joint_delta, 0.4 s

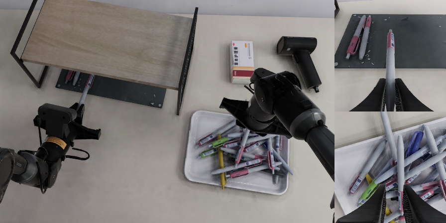R joints 20 110 -78 -1 60 44, 356 -177 113, 8 3 -100, -38 -92 -5, 19. L joints -7 122 -29 4 -58 -1, 403 246 51, 87 -15 -46, -18 -98 -1, 10. Camera 81 0 877, 37 2 -93, 5 -100 0

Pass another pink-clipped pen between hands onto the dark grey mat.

R493529481474506466501 L552607357548481484490
